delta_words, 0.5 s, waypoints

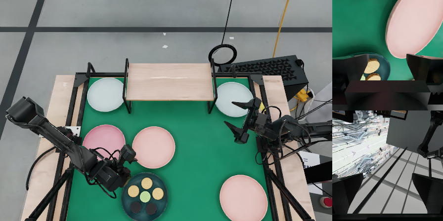R 247 782 338, -91 -18 38, -41 17 -90, 80. L -149 929 162, 56 81 19, 54 -53 66, 63. Camera 1018, 0 91 41, 100 0 0

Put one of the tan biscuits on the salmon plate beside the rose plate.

L right 1 near 10 tipnear 2 ccw 2 open 1
